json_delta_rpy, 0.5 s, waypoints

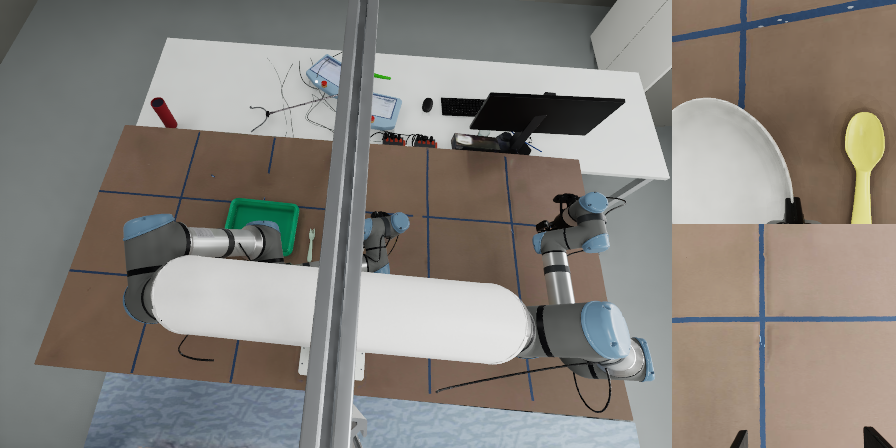R 482 -844 208, 4 -6 -100, 1 -100 6, 87. L 409 -98 68, 0 35 -94, 0 -94 -35, 3. Camera -144 -1 1610, 39 2 -92, 9 -100 1

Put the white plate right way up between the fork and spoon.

{"left": {"position": {"x": -0.5, "y": -0.1, "z": -35.7}, "rotation": {"roll": -0.1, "pitch": 0.0, "yaw": 0.0}, "grip": 0.00}}
